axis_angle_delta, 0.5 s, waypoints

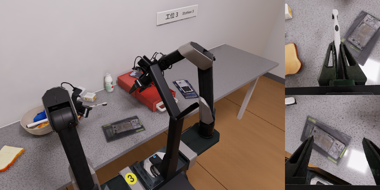R 328 -102 176, 41 44 -80, 20 -90 -39, 78. L 342 167 180, 34 -76 -55, -91 -40 -1, 10. Camera -393 373 800, 65 -47 -60, -59 -81 0

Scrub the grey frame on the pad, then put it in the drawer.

right position: -4.0 3.3 -5.2; rotation: -0.38 -0.17 0.91 31.9; gripper: 8.8
left position: -13.2 7.1 -0.7; rotation: 0.30 -0.84 -0.46 19.5; gripper: 0.0
